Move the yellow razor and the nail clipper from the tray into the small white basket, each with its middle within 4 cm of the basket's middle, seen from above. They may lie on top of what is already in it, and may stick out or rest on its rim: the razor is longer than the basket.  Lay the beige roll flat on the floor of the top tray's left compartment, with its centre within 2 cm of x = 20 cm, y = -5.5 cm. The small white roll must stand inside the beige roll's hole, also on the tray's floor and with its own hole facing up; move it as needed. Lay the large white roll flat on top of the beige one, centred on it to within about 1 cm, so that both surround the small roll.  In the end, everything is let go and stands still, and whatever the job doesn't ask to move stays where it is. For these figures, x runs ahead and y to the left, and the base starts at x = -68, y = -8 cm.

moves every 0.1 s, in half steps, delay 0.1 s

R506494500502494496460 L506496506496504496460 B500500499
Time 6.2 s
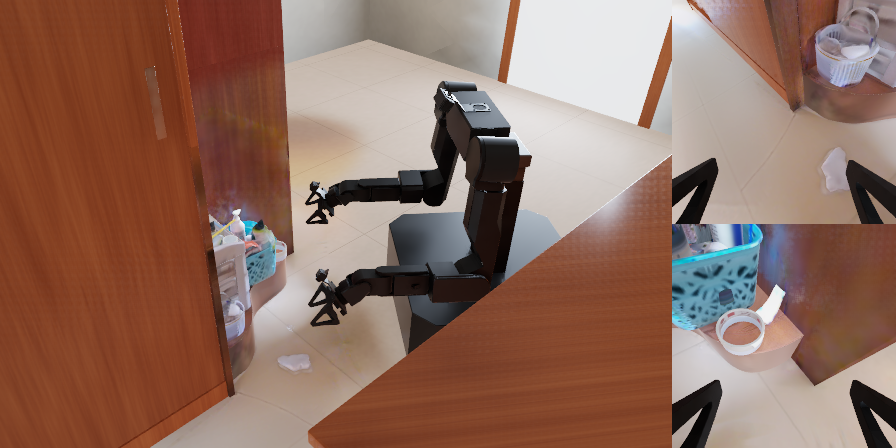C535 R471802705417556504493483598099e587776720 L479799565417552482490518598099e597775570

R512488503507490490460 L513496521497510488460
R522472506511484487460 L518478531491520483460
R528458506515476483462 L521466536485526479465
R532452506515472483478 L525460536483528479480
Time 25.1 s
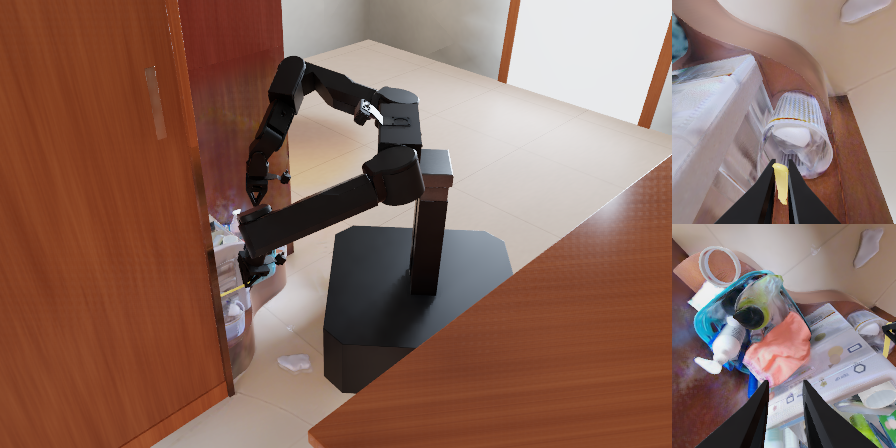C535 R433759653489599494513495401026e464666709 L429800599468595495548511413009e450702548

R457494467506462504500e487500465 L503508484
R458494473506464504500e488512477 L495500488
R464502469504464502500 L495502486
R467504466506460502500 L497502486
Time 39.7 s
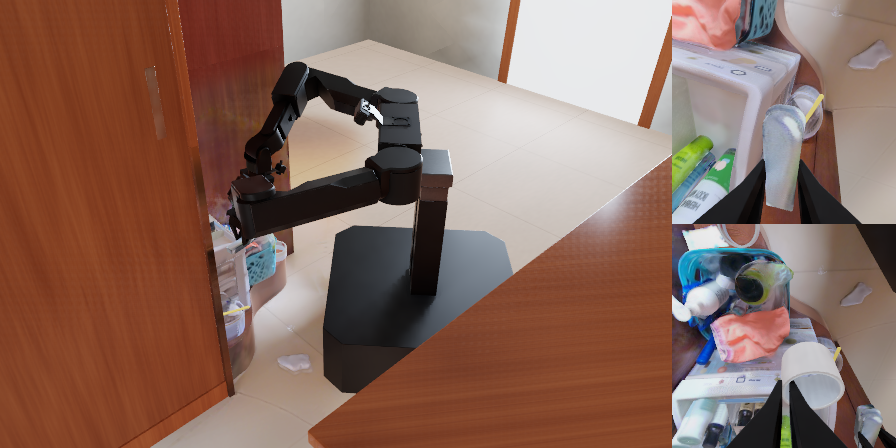C535 R434754648490599491565500424005e466673717 L428761603476597506579524443024e454679535

R430504451500502502496 L513542463502514496490
R454504469 L512526471502508496490
R454504469 L494532474500504500490e510530479
R449506464 L480548475500508502490
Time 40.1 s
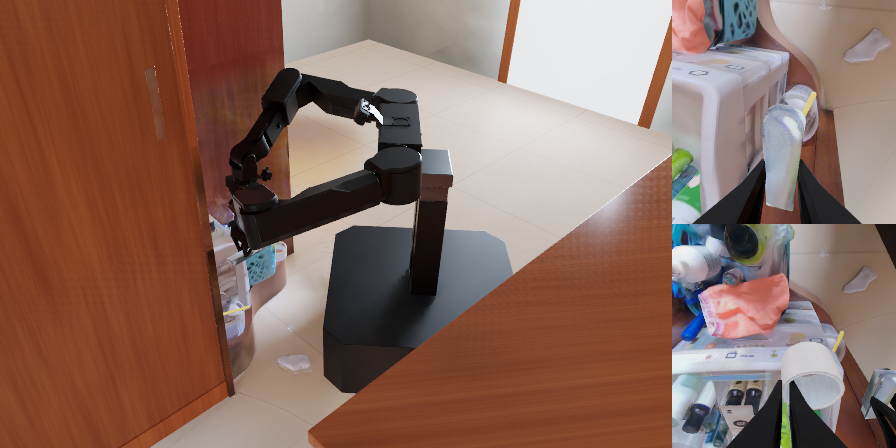C535 R424755638490599490567500426005e460674705 L429768598476597509571524434024e456684531

R432506451500502502496 L476568470502504496490
R455502463 L478538472
R454506471 L472534474500498502490
R449512468 L470548478502506502490
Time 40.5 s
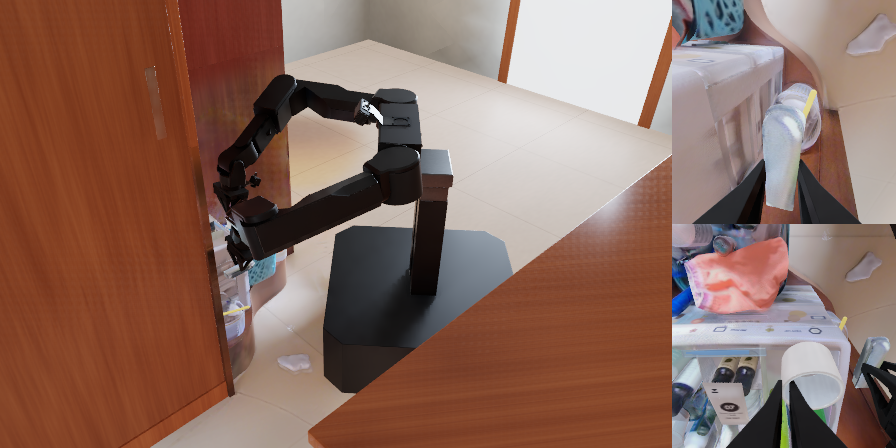C535 R416756631489599490568500427005e457676696 L426778595478597510568523431024e456690530

R437518457502504500496 L468566472500506500490
R457510465 L480546475
R465504483 L481538485498502498490
R471504494 L475536494500506500490
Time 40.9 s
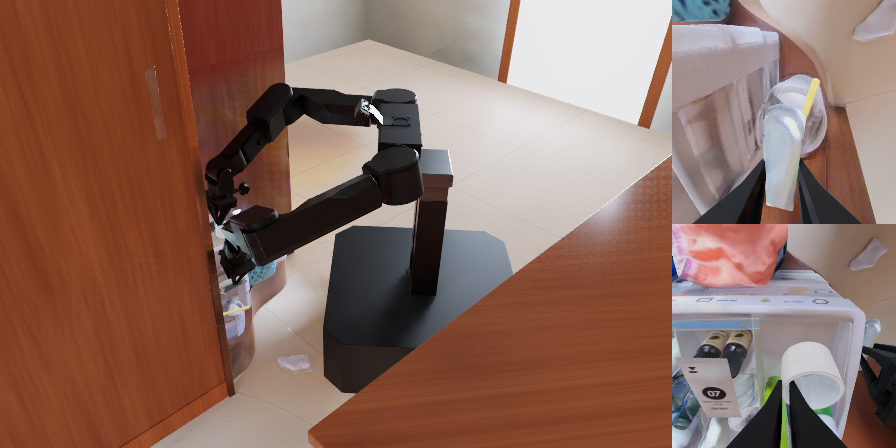C535 R408758623490599491569500427005e455679685 L421788591478597513564525428024e456695531

R471508494 L475544488498504502490
R481508487 L485540485e499526508
R485506487 L487532487498502500490
R486502495 L490516495
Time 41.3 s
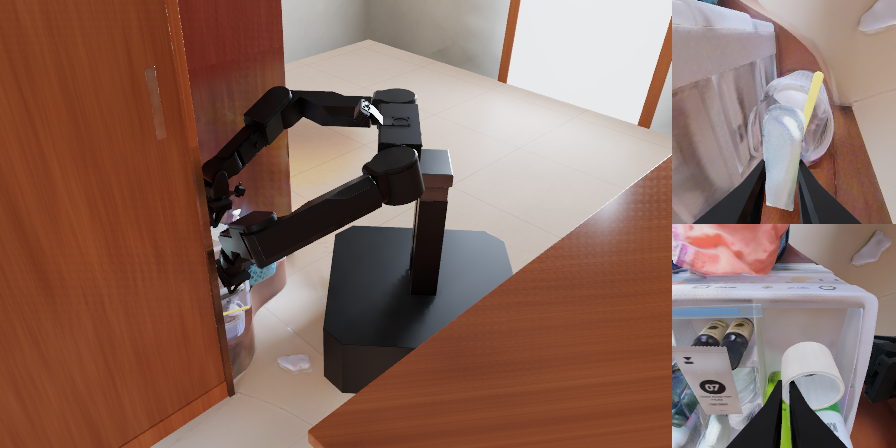C535 R405759621490599491568500427005e454681682 L417796588478597513562524425024e455698534

R490500501 L488508501500502500490
R494500500 L488508501
R496500500 L486512495
R496500500 L491514493500502502490
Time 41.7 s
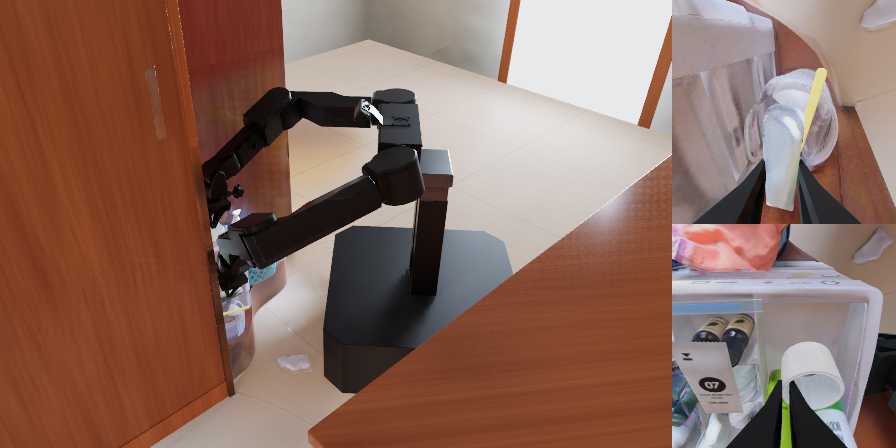C535 R404760621490599491567500426005e454681681 L415798588478597514561525425024e455700535

R496500500 L494516494
R496500500 L496514494
L494510496
L496504498
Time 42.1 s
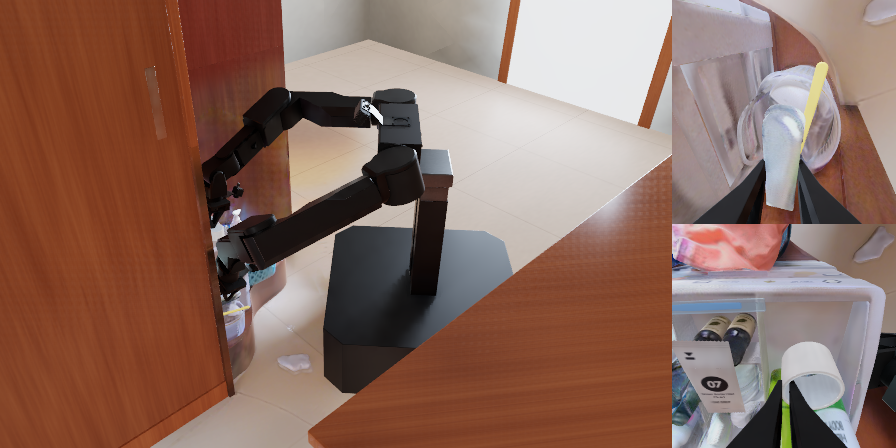C535 R403759621490599491567500426005e454681681 L414801587478596515560525424024e455701536

hold
hold
hold
R496504494 L496512500
R491508489 L492524503
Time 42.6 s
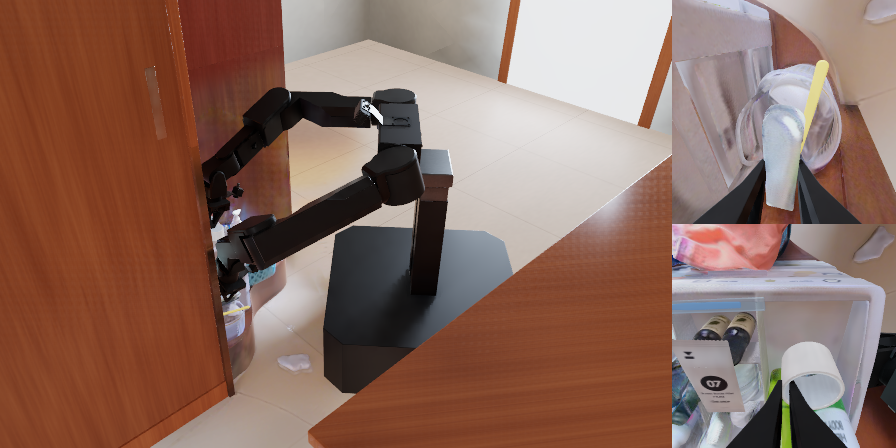C535 R403759621490599491567500426005e454681681 L414802587478596514560525424024e455701536

R493526490 L492542501
R498542496 L492550501
R498550504 L492546497
R498546504 L492538497
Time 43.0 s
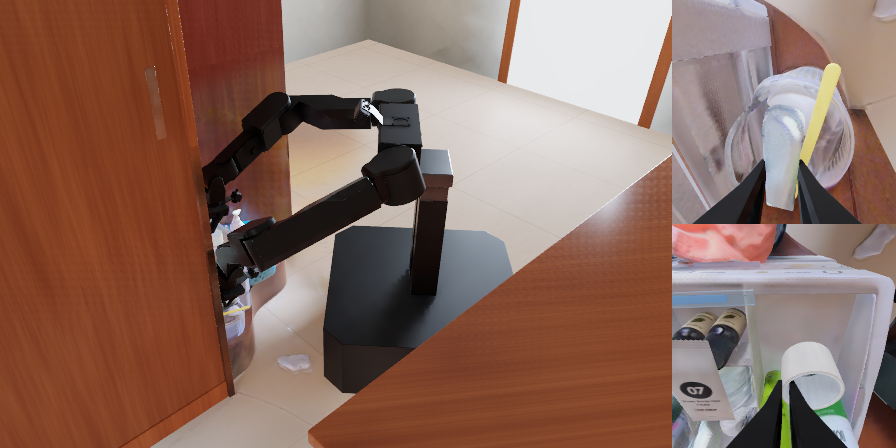C535 R403764618490599490567499426005e453684678 L412809589478596515559526424024e454706540

R498536506 L495526492498500500514
R498526504 L505522488496500496511
R498514504502500502514 L505508492498500498510
R498508504500500502513 L496498498
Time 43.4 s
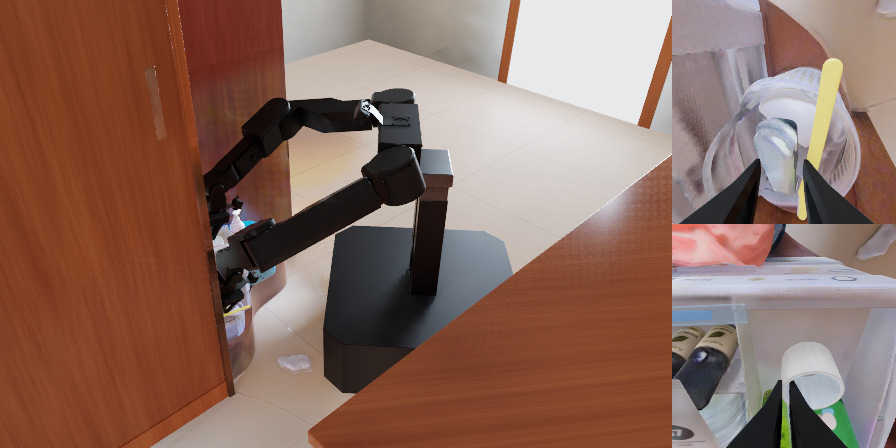C535 R402769619490599490567499426006e453688677 L412813588478597515559525423033e453709543

R500506504500498500511
R502506504
R498506506
R498506506
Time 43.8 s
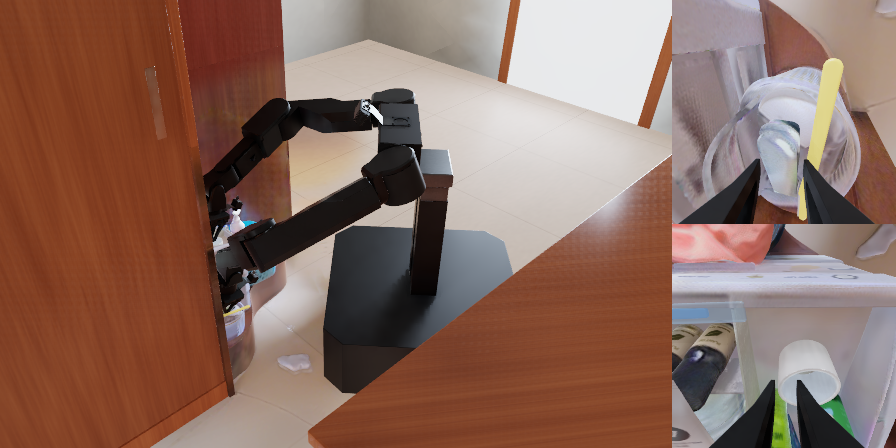C535 R402769618490599489568499426016e453688677 L412813588478597514559525423033e453709543

R498506506 L504482498
R500504504 L510466499
R500488506 L522444500
R502470506 L530426496
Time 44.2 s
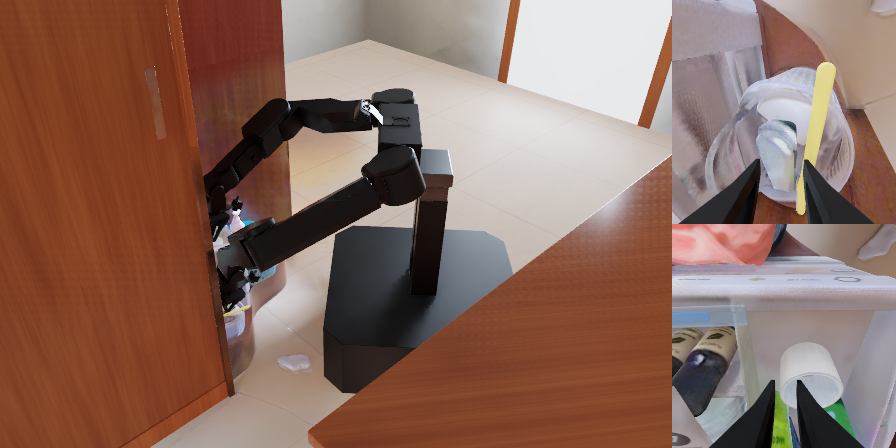C535 R402770619490599490568499426016e453688677 L413811588478597512559523422033e454707541

R504464502 L530430500
R507458512500504502500 L545440507504500498500
R518462521500508500500 L561448508502498496500
R526464520498506498500 L564452503502498496500e524490448
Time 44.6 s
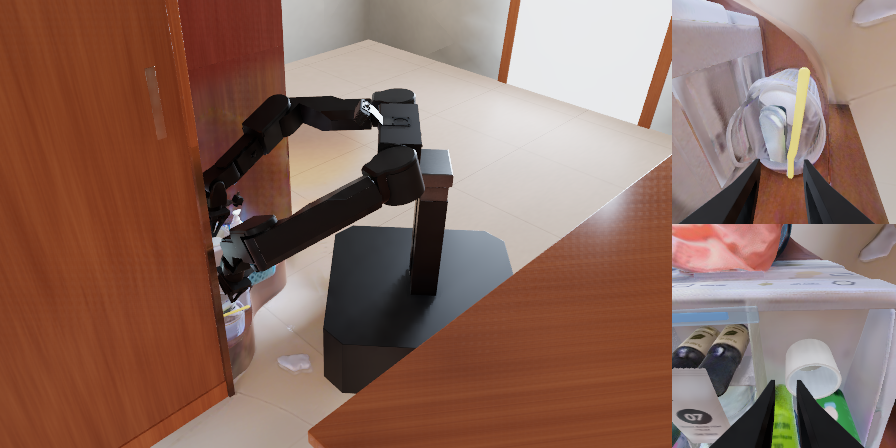C535 R403766621489599492565501424016e453685680 L420800586478597511561522424033e456701533

R536468529498512498500 L564454501e526494450
R547474541498518498500 L569458505504496496500
R555478544498516498500 L578466502502498494500
R558484546498516498500 L569466505
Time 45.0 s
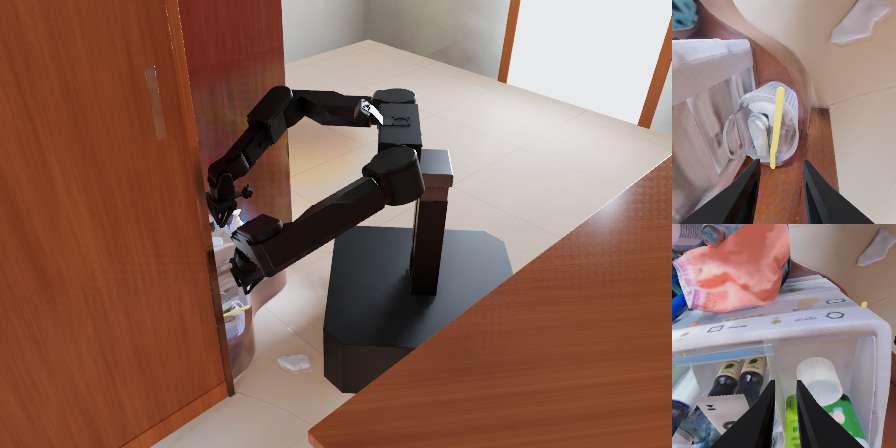C535 R409763630490599495555501416016e455682689 L431792586479597508563520425033e460699526

R557484542498516498500 L568466501502500496500
R559486544498516496500 L570466499500498496500
R540486525496508498500 L546476503
R536490527496514498500 L538480503
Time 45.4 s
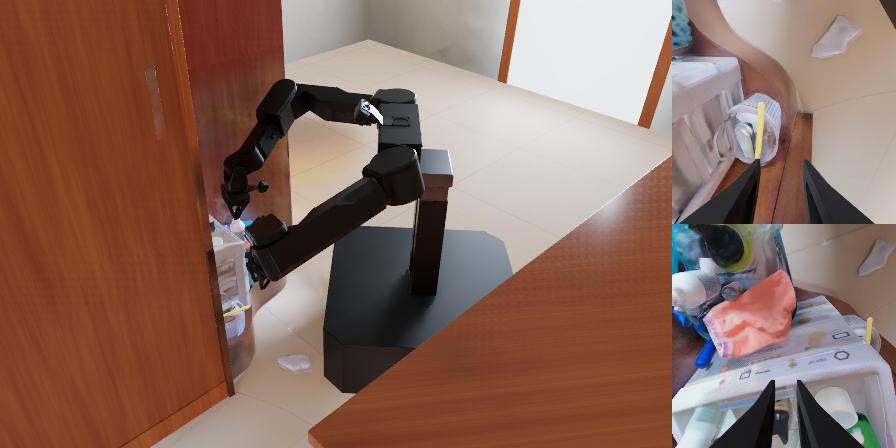C535 R418763639491600497543501410016e457681699 L441787585480598506565518426033e462698521

R541496539498526498500 L536478499502498498500
R538498531498518496500 L532482498
R543510533496518494514 L514488499e511504485
R545514539496528496514 L504490498e509506489
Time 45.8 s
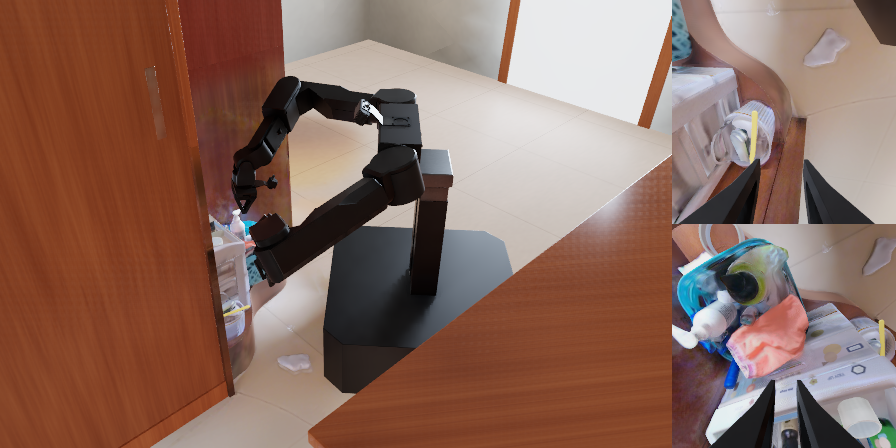C535 R424763648491600499528501404019e460682708 L448785586482598506565517426033e464697519

R540512529496518494508 L504494500
R539514533496520494500 L512502495
R539514539498528496500 L514502497
R540514529496518494500 L508500497
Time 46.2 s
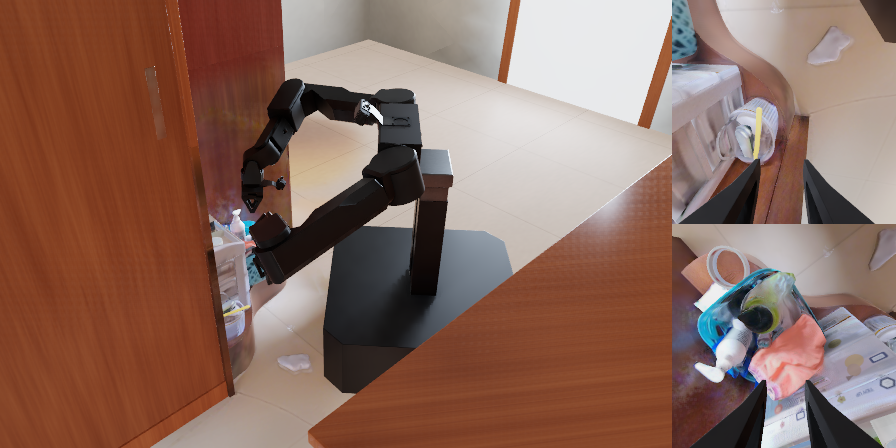C535 R431766656493600500509501400029e463686714 L447783586480598507565518427033e464698519

R541518535496520494500 L506500500
R539514539496530498500
R536514529496520496500
R536518531496522494500
